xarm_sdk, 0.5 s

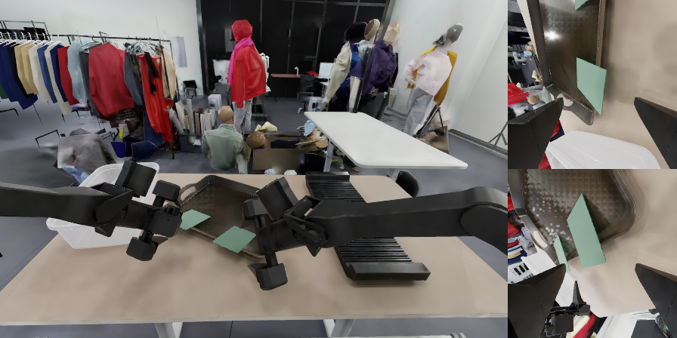R 361 5 76, 46 52 -72, -74 -22 -63, 86. L 444 215 76, 64 -25 -72, -66 30 -69, 86. Camera -17 9 495, 88 -3 -48, -2 -100 3
right.set_servo_cartesian([360.7, 4.9, 76.5, -139.0, 16.6, -59.4])
right.set_gripper_position(850)
left.set_servo_cartesian([444.3, 215.2, 76.0, -136.3, 1.2, -112.9])
left.set_gripper_position(850)

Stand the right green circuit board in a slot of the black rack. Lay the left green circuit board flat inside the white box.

right.set_servo_cartesian([371.1, 18.0, 58.1, -139.5, 16.0, -59.6])
right.set_gripper_position(429)
left.set_servo_cartesian([459.2, 209.5, 58.6, -136.0, 1.4, -112.9])
left.set_gripper_position(429)
